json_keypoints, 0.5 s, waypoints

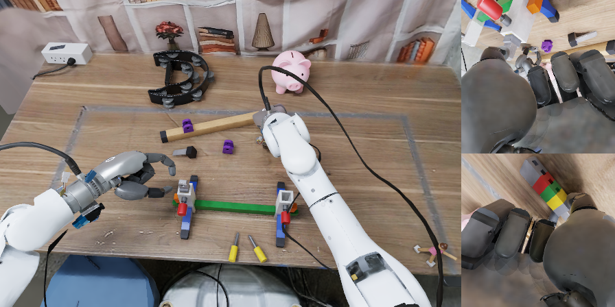R 648 -94 10, 0 -25 -97, -100 -3 0, 18, tips -35 -151 232, -35 -178 232, -9 -140 134, 11 -142 126, 27 -153 114. L 435 146 147, -2 -73 -68, 100 -2 0, 28, tips -40 150 227, -39 186 228, -13 148 138, 9 151 137, 24 157 119. Camera 111 -3 786, 53 2 -85, 3 -100 0
{"right": {"points": [647.6, -63.7, 126.1, 667.0, -93.7, 10.0, 629.1, -94.9, 10.2], "thumb": [-34.7, -151.1, 231.8], "index": [-34.7, -177.9, 232.1], "middle": [-8.6, -139.9, 134.0], "ring": [11.1, -142.1, 126.2], "little": [27.2, -152.7, 113.9]}, "left": {"points": [437.2, 233.6, 229.1, 459.3, 145.6, 146.9, 410.8, 146.7, 147.0], "thumb": [-39.9, 149.7, 227.3], "index": [-39.1, 185.8, 227.5], "middle": [-13.0, 148.4, 138.3], "ring": [9.0, 150.8, 137.3], "little": [24.0, 157.3, 119.4]}}

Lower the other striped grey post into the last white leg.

{"right": {"points": [646.4, -65.5, 157.2, 656.6, -95.8, 41.1, 636.6, -96.4, 41.2], "thumb": [-34.7, -151.0, 231.8], "little": [27.1, -152.8, 113.8]}, "left": {"points": [437.3, 233.5, 229.0, 460.7, 145.5, 146.8, 409.8, 146.6, 146.9], "thumb": [-39.6, 150.3, 227.0], "index": [-38.8, 185.0, 227.3]}}
